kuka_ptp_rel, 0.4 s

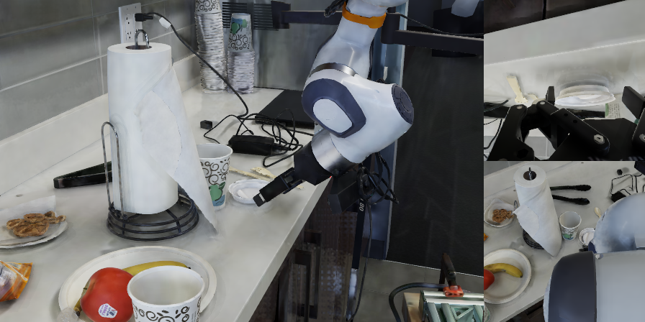R joints -33 11 -17 -142 140 154 -154, 359 -405 15, 63 -38 -68, 51 86 0, 89. Camera 307 683 502, 9 -93 -36, -100 -10 0

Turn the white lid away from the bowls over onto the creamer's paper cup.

PTP_REL {A1 0.29, A2 1.66, A3 0.49, A4 2.55, A5 -0.19, A6 0.75, A7 1.23}
GRIP(89.3)
